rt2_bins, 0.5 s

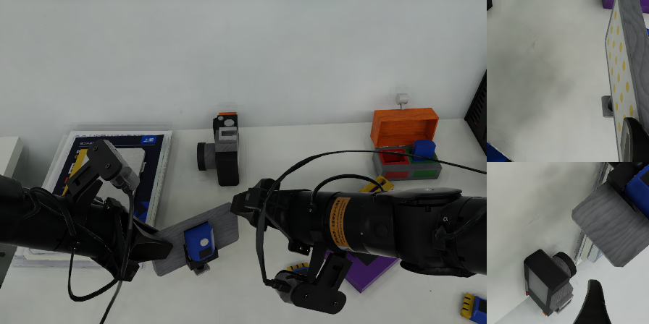R 302 30 163, 50 66 -56, -14 70 70, 55. L 278 155 136, 23 -65 -73, -81 -54 23, 14. Camera 6 29 581, 67 3 -74, 0 -100 -4

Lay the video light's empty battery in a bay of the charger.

0 110 149 124 74 95 161 142 128 128 128 128 128 128 255
